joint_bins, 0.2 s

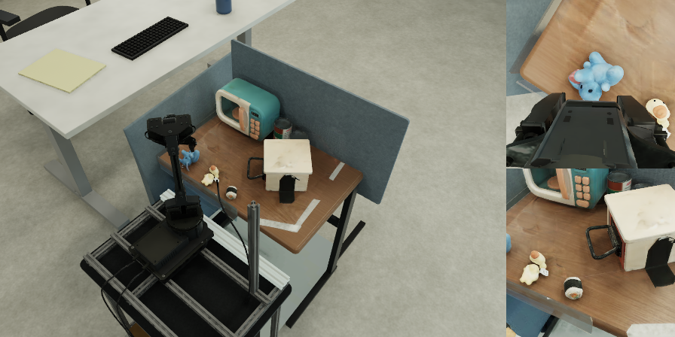R joints 53 1 39 -17 33 30, 189 213 87, 20 12 -97, 58 -82 1, 49. Camera -397 -598 1041, 51 45 -73, 65 -76 0

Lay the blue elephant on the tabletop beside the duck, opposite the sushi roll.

128 123 116 134 143 120 255
